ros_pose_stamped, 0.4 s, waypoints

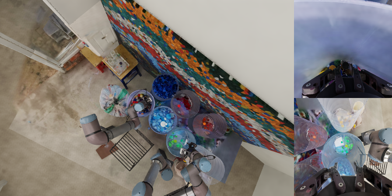R 337 -371 401, 5 16 -98, -95 32 0, 57. L 572 86 103, 35 -16 -93, -51 -86 -4, 37. Camera 476 56 1569, 8 4 -100, 43 -90 0
right_pose: {position: {x: 0.3367, y: -0.3714, z: 0.4008}, orientation: {x: -0.583, y: 0.808, z: 0.052, w: 0.070}}
right_gripper: {position: 0.0573}
left_pose: {position: {x: 0.5718, y: 0.0858, z: 0.1031}, orientation: {x: 0.946, y: -0.261, z: 0.191, w: 0.029}}
left_gripper: {position: 0.0372}

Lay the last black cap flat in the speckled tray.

right_pose: {position: {x: 0.3367, y: -0.3715, z: 0.4010}, orientation: {x: -0.583, y: 0.808, z: 0.052, w: 0.070}}
right_gripper: {position: 0.0569}
left_pose: {position: {x: 0.5777, y: 0.0825, z: 0.0844}, orientation: {x: 0.946, y: -0.260, z: 0.191, w: 0.029}}
left_gripper: {position: 0.0371}
